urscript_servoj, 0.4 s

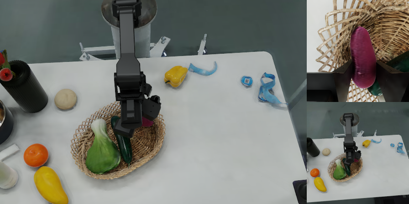R joints -3 137 122 -74 -2 -67, 468 -18 47, 2 2 -100, 90 -43 1, 33. Camera 892 -9 968, -46 6 -89, 11 99 1
servoj([-0.0465, 2.3855, 2.1242, -1.2901, -0.0277, -1.1707])
rq_move(158)

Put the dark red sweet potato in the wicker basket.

servoj([-0.0466, 2.3882, 2.1198, -1.2814, -0.0277, -1.1708])
rq_move(69)
